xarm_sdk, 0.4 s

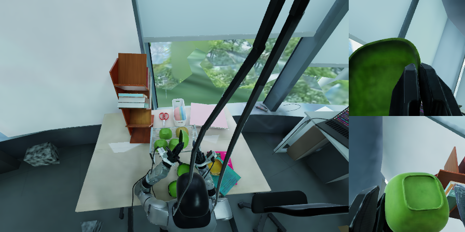R 271 -49 362, 55 30 78, 83 -11 -54, 69. L 259 16 407, 53 -62 57, -85 -41 34, 2. Camera -115 66 1021, 67 -3 -74, -6 -100 -1
right.set_servo_cartesian([270.6, -49.3, 361.5, -34.9, -18.1, -85.1])
right.set_gripper_position(694)
left.set_servo_cartesian([259.0, 16.1, 407.1, 30.7, -48.1, 91.7])
left.set_gripper_position(22)

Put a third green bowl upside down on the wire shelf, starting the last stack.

right.set_servo_cartesian([271.2, -55.0, 361.5, -32.8, -14.7, -83.2])
left.set_servo_cartesian([257.7, 10.3, 421.5, 35.4, -42.9, 88.6])
left.set_gripper_position(0)
